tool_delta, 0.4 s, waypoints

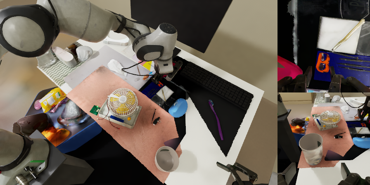R 238 540 5, -62 57 53, 65 0 76, 88. L 118 686 496, 1 100 1, -59 1 -81, 41. Camera 715, 0 86 52, 100 0 0

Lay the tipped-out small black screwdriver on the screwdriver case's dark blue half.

R499500500500499500500 L537584479498499415494
